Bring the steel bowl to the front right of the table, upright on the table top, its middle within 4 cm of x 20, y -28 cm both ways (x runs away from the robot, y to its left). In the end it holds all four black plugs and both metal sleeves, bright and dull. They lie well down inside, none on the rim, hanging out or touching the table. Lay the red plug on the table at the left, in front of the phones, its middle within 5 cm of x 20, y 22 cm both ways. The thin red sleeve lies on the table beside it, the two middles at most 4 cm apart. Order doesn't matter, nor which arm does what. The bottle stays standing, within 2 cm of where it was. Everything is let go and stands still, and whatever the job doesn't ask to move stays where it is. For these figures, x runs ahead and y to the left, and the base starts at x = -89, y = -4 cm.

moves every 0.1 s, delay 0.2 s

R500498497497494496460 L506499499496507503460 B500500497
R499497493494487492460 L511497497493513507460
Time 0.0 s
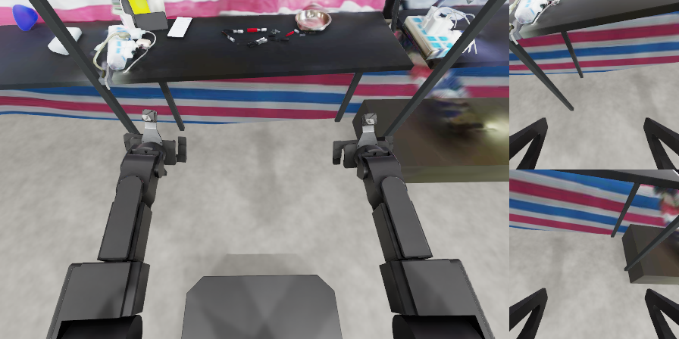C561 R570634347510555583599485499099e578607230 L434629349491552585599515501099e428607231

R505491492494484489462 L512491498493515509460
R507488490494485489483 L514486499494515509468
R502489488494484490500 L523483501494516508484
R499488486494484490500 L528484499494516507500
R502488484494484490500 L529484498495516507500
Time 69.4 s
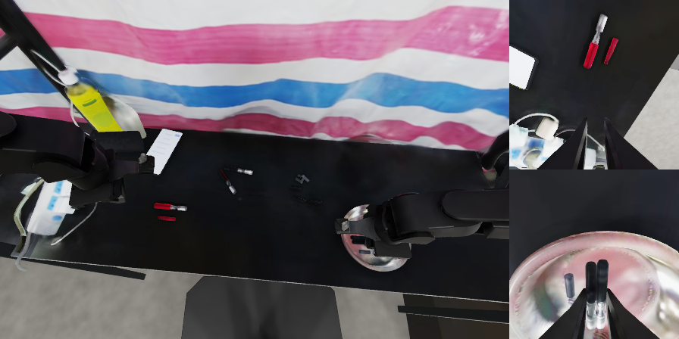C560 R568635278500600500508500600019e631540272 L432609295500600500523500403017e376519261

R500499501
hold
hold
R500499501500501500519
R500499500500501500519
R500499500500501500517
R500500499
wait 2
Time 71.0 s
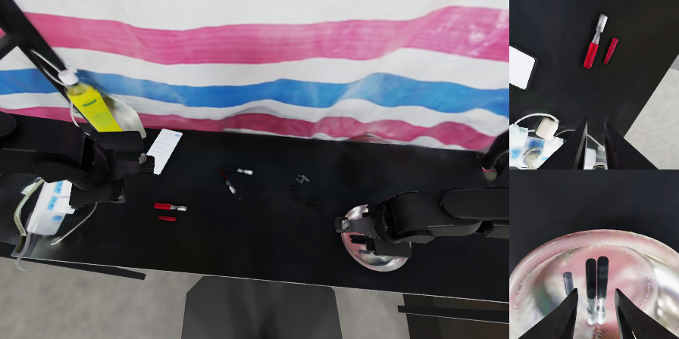C560 R568633278501600500509500600037e631540272 L432609295500600500523500403017e376519261

R466473524502499502500
R459484522502498503500
R463491520
R478494515
R480497520502501500500
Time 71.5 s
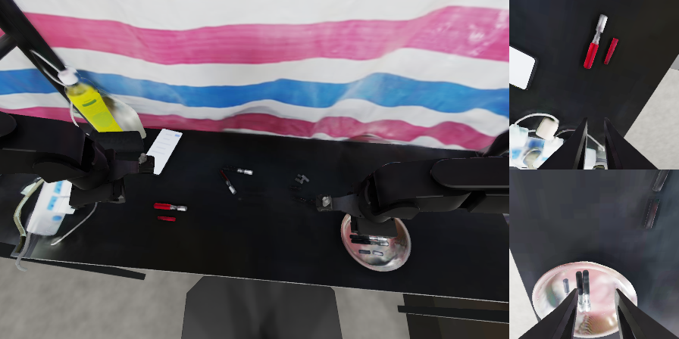C560 R555621285500600499510501599037e626539280 L432609295500600500523500403017e376519261

R477499522
R466498527501501501500
R478497519
R482499520
R477500521501502499500
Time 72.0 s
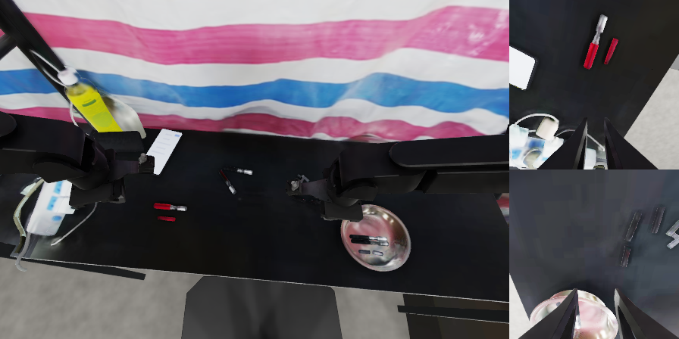C560 R542620292499600499511501599037e615542289 L432609295500600500524500403017e376519261

R466498527
R478497519501501500500e476493519
R482498520e477490518
R479500522501502498500
R469502523
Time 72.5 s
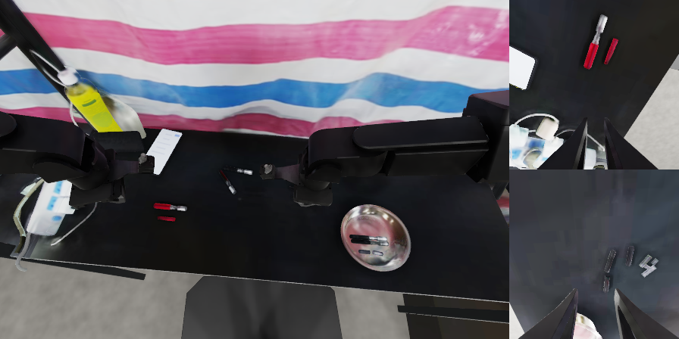C560 R530619300498600500513500599037e604544296 L432609295500600500524500403017e376519261

R479500515
R482499519501502499500
R477500523e471490515
R466500527502502500500e461490519
R480499520503501499500
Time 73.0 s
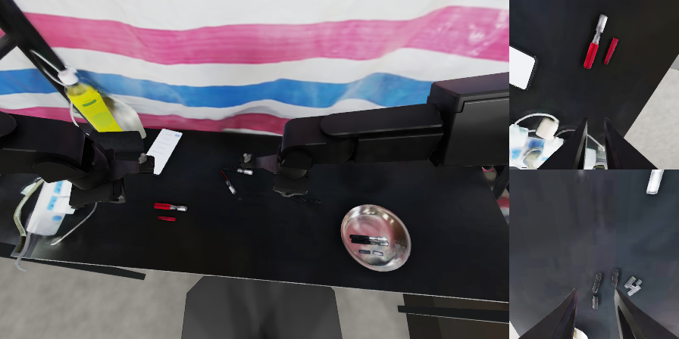C560 R519621307499600498516502599037e593543302 L432609296500600500523500403017e376519261

R484504516
R480506519500502498500
R469506523
R478503515
R484504516500503500500e477494506
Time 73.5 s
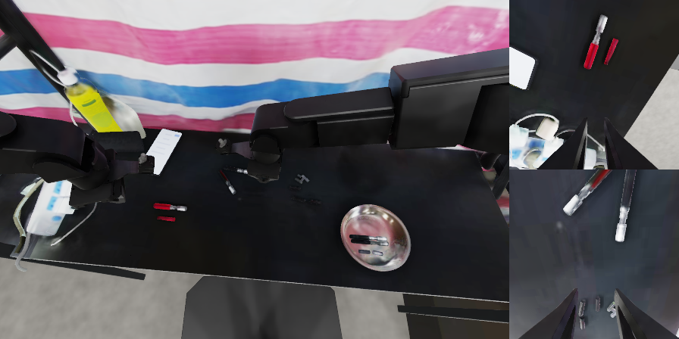C560 R506621315500600500517500599037e579542308 L432609295500600500523500403017e376519261

R484505517500503500500e476494506
R482504521502501498500
R483504514
R491504512
R494504510
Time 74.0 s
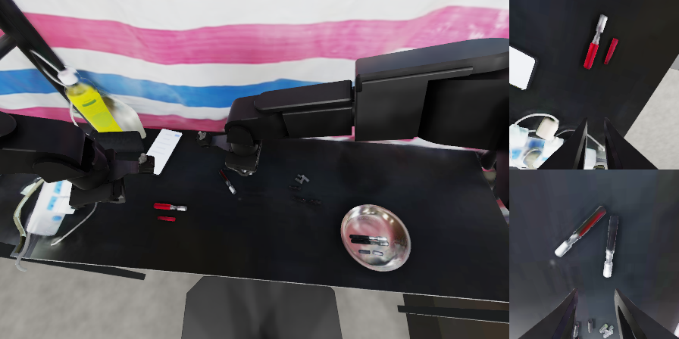C560 R496623321499600500519500598037e567541310 L432609295500600500523500403017e376519261

R493504507500502499500
R493503506
R493503505
R494503505
R494504505
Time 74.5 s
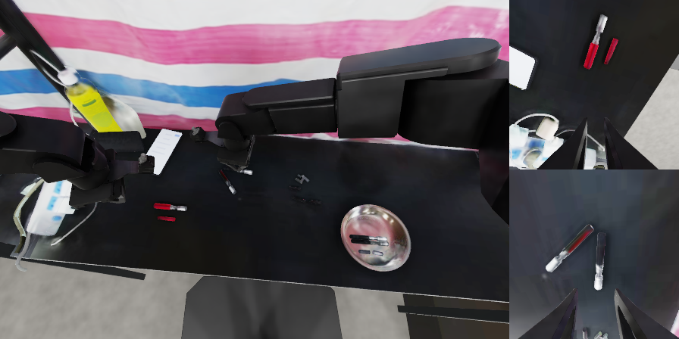C560 R492624325500600501520499598037e561542310 L432609295500600500523500403017e376519261

R494504503500501500500
R497503501
R499503499e495497501
R499503499e496497501
hold
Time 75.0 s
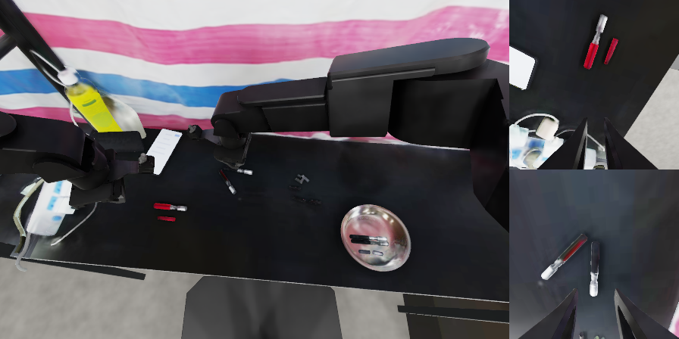C560 R490625327499600501521499598037e559542310 L432609295500600500523500403017e376519261

R500499502
R500499502
hold
hold
R500499502
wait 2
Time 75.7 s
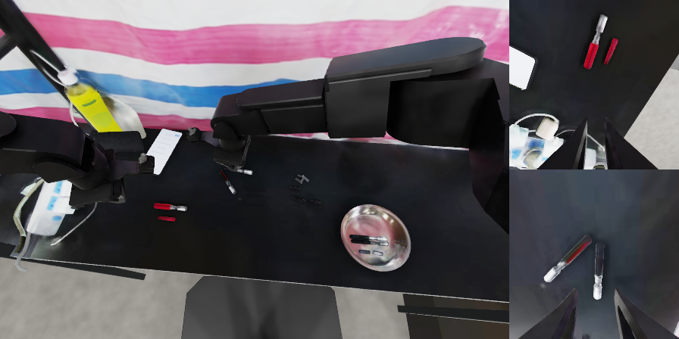C560 R490626326500600500521500598037e558542310 L432609295500600500523500403017e376519261

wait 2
R499507501500501500496
R498513501
R499512500499502500500
R500514497
R500516496499502500500
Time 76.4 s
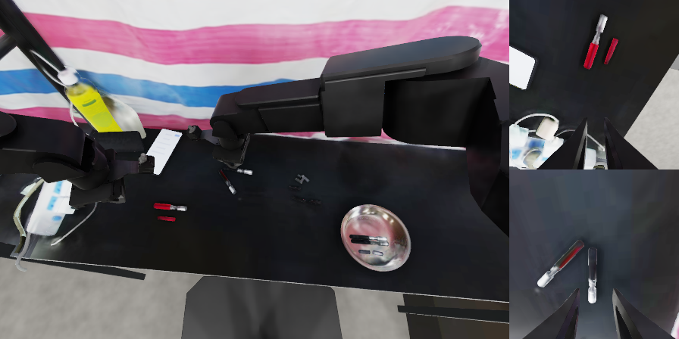C560 R489627328499600502523499597033e556542310 L432609295500600500523500403017e376519261

R500516495
R500511495
R501510496
R500511497499501500500
R500512495
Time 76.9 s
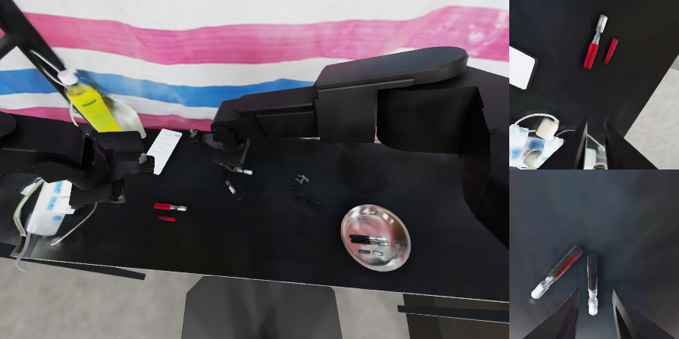C560 R489631328499600501524499597033e555544309 L432609295500600500523500403017e376519261

R500512494
R501510495
R501508496e502510496
R501506496e502509497
R499505494
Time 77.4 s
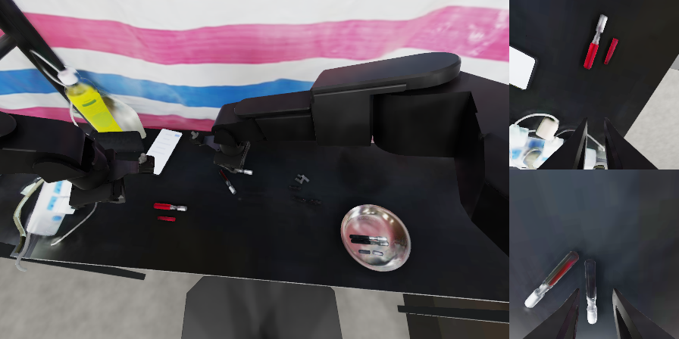C560 R489634329500600502525498597033e554546309 L432609295500600500523500403017e376519261

R500502497
R499502497
R499502497
R500503497
R501502498
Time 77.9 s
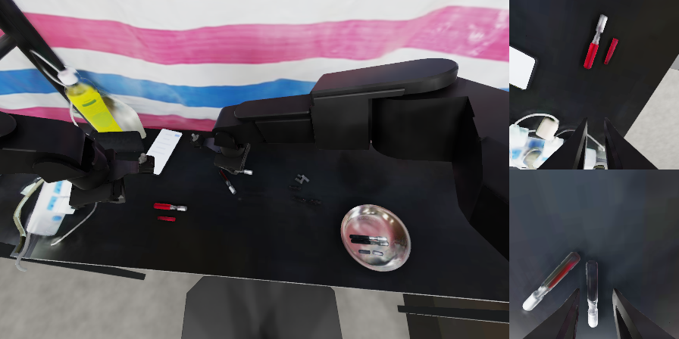C560 R489635328500600501525499597033e554547308 L432609295500600500523500403017e376519261

hold
hold
hold
hold
R501501500500501500467
R501502500500501500467
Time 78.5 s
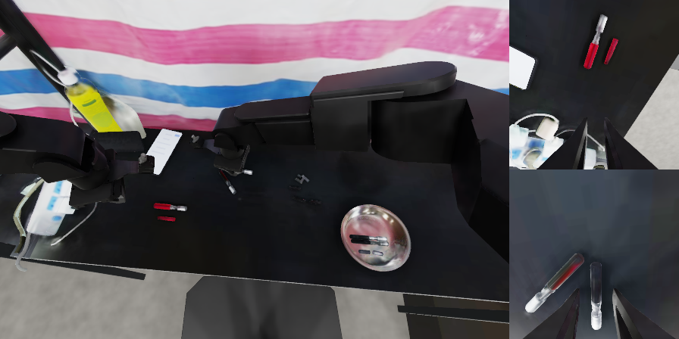C560 R489636327499600500525500597033e554548308 L432609295500600500523500403017e376519261

R501502500500500500483
R501502500500500500492
R502489500500500500492
R503477500500500499492
R510463492
